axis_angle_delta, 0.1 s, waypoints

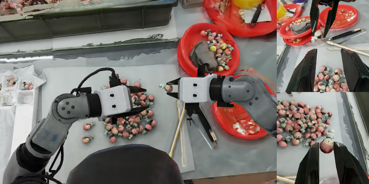R 260 -112 134, 35 72 -60, 93 -18 32, 17. L 237 -39 160, 7 -91 -40, -98 2 -20, 31. Camera 98 -4 675, 29 -5 -95, -17 -99 0

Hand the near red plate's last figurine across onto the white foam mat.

right position: -0.4 -0.4 1.1; rotation: -0.21 -0.35 0.91 7.8; gripper: 0.0
left position: 0.2 -0.8 0.3; rotation: 0.10 -0.99 -0.08 1.1; gripper: 3.2
